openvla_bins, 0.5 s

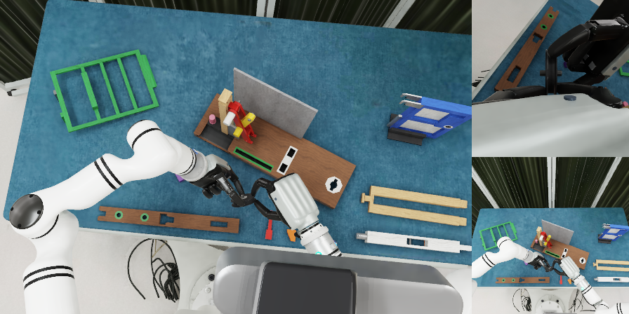R 40 91 969, -81 8 58, -23 -95 -19, 11, tips -9 84 130, -7 120 136, -15 90 84, -33 89 79, -52 94 76. L 12 93 971, 69 72 12, 4 -20 98, 53, tips -7 57 137, -6 130 145, 6 84 87, 23 85 82, 42 91 79. Camera 1118, 0 -21 -98

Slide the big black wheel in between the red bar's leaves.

128 128 128 127 129 127 0 128 128 128 128 128 128 128 128 128 128 128 128 128 128 128 122 121 127 128 128 128 192 128 122 128 127 134 129 128 128 128 128 128 128 128 128 128
